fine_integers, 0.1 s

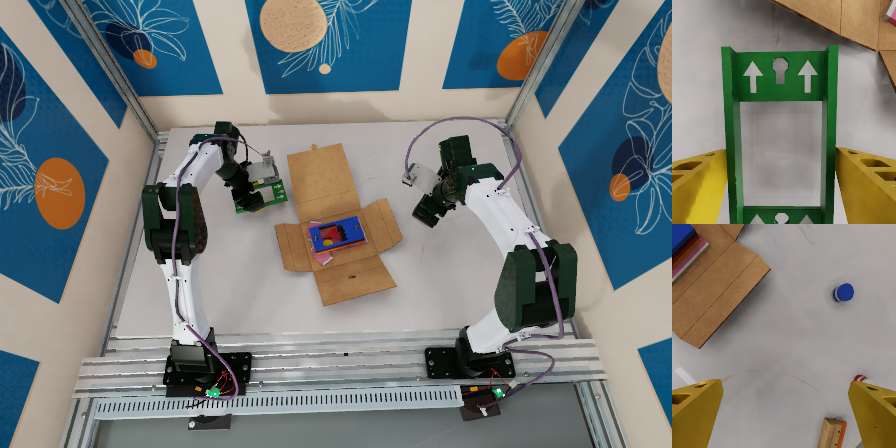R 366 -238 144, 42 16 -90, 79 -56 27, 87. L 455 217 62, 10 -33 -94, -96 -28 0, 71. Camera -170 -9 956, 50 1 -86, -2 -100 -2
36613,-23809,14438,26254,14432,6959,8707,45471,21653,6164,23232,-17381,4200,7149

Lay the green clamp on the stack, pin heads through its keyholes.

36613,-23809,14444,26253,14431,6962,8746,43733,20647,12947,23147,-17508,4050,6046
